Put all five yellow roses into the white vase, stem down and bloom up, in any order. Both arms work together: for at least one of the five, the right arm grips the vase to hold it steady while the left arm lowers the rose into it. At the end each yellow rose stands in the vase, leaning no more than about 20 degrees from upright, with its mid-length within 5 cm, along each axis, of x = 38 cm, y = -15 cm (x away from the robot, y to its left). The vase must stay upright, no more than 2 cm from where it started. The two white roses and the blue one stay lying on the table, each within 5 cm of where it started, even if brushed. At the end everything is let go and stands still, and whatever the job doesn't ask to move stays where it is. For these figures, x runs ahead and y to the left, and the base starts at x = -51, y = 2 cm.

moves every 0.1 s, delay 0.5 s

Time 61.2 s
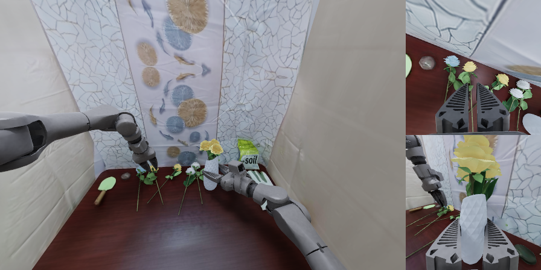C530 R506636393438525574577502564074e565608245 L429649404506597524591484539023e403528312 E500530

L504496505
L503499502
L502500501
hold
hold
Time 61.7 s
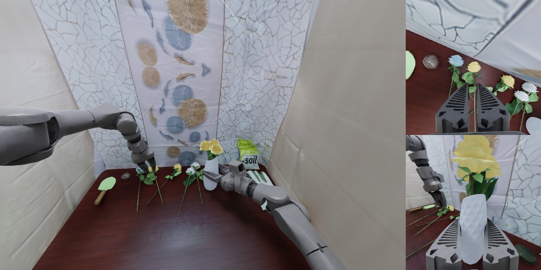C530 R506636393438525574577502564074e565608245 L426650404505598519590487542023e409527316 E500530

hold
hold
hold
hold
L500504501
L501509502
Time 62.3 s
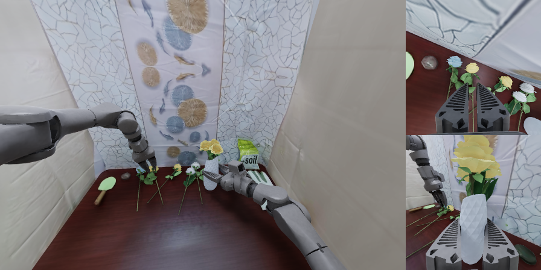C530 R506636393438525574577502564074e565608245 L427650405505598520590487542023e411527317 E500530

L501516503
L500519503
L501518501
L501515500
L500513500
L499511500
L499509500
L499508500
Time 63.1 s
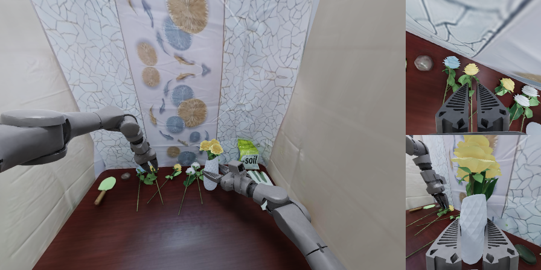C530 R506636393438525574577502564074e565608245 L428655407506598520589486543023e415530319 E500530

L499506499
L499506499
L498507500
L499507499
L500505498499501500477
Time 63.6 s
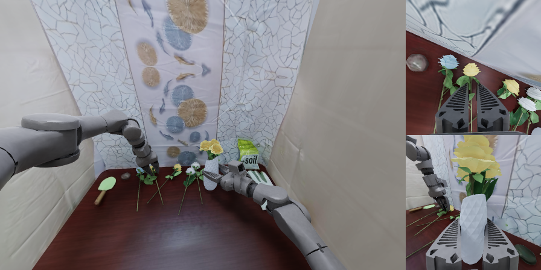C530 R506636393438525574577502564074e565608245 L428660408506598520589486543023e420533321 E500530

L498502499499501500477e505502502
L499501499500500501494e500501500
L499507493e496500499
L497501498e501498501
L497497502
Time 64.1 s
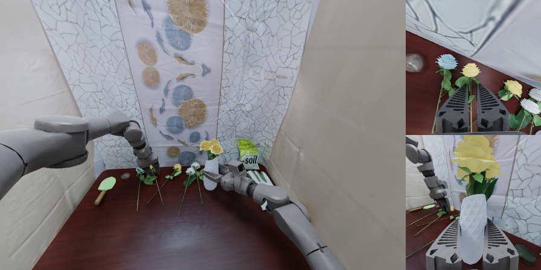C530 R506636393438525574577502564074e565608245 L429662409506598520589486543015e424535322 E500530

L500498502e502503500
L501499502
hold
hold
hold
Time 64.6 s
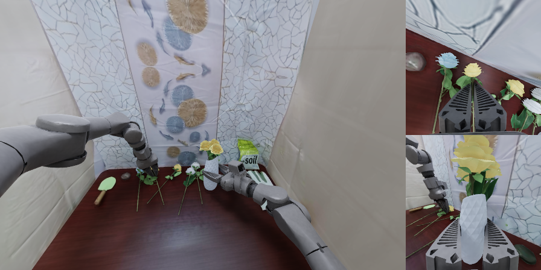C530 R506636393438525574577502564074e565608245 L428663408505598520589486543004e425534323 E500530

hold
hold
hold
hold
hold
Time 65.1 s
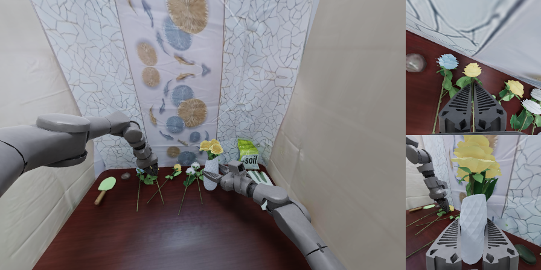C530 R506636393438525574577502564074e565608245 L428663408505598520589486543004e424534323 E500530

L500494500e489494497
L500488500502501500497e477489493
L498476499505501501497
L500460502509501501497
L502447502513501502497
L503442499516502503497
L507442499519502502497e448489450
L509446498520502502497e457498452
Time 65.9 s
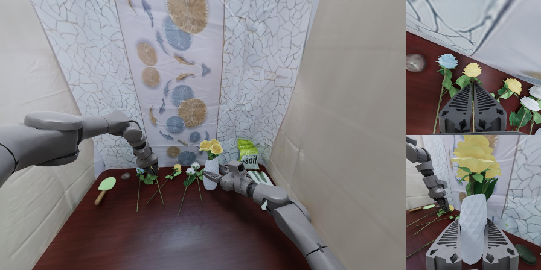C530 R506636393438525574577502564074e565608245 L429660408505598521590486541004e418531320 E500530

L511464492519501502497
L516470493519501502497
L519471495520502502497
L520474495520502502497
L521476494519501501497
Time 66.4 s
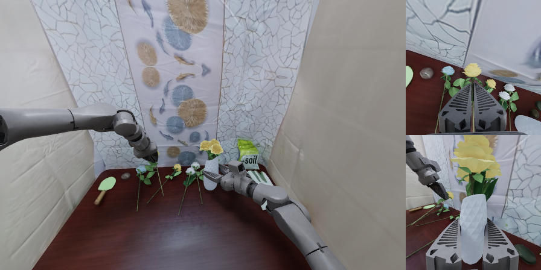C530 R506636393438525574577502564074e565608245 L433634409504589546593480532004e393520302 E500530

L522475494519501501497
L522475494519502501497
L522476494518502501497
L522477494518501501497
L524477494519502501497
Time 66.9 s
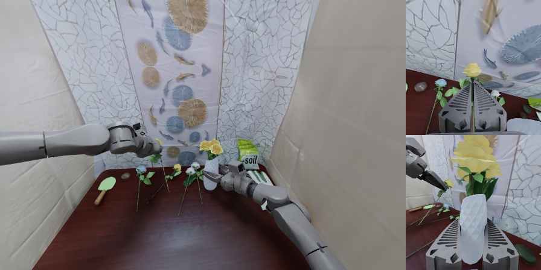C530 R506636393438525574577502564074e565608245 L442617408503567574595474520004e383524289 E500530

L525478493518502501497
L523479494518502501497
L524476489517502501497
L525476483515502502497
L527471476513503503497
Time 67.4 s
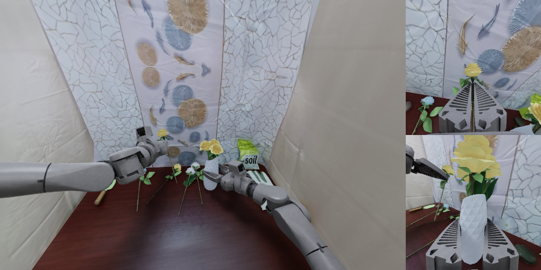C530 R506636393438525574577502564074e565608245 L452602407504536593596473507004e383533288 E500530

L527484464509503504497
L529492456506503505497
L531493455506503505497e502547462
L532486457507503505497e506541469
L533483458507503504497
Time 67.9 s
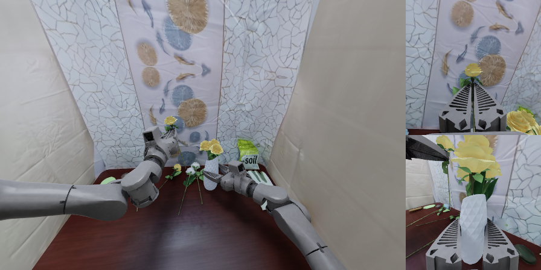C530 R506636393438525574577502564074e565608245 L465581404507502600597476493004e388546291 E500530

L530476463508503504497
L525471469509502503497
L517479478506502502497e507520485
L511486486504501501497e506518483
L507498491
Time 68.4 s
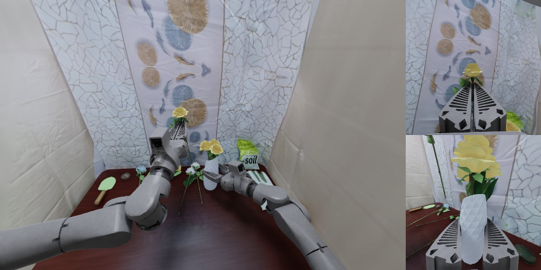C530 R506636393438525574577502564074e565608245 L479566386513483598598488485004e387566276 E500530

L503500496
L500498499
L500498499
L500498499
hold
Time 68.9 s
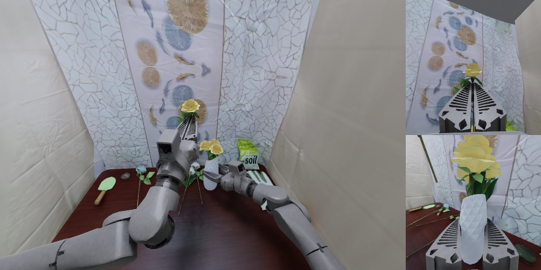C530 R506636393438525574577502564074e565608245 L489555375517472595598495481004e390575270 E500530

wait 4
L504500504
L507500507
L516501515e520525498
L523502521e529534499
L523514522
L521517522
L515525516e526524491
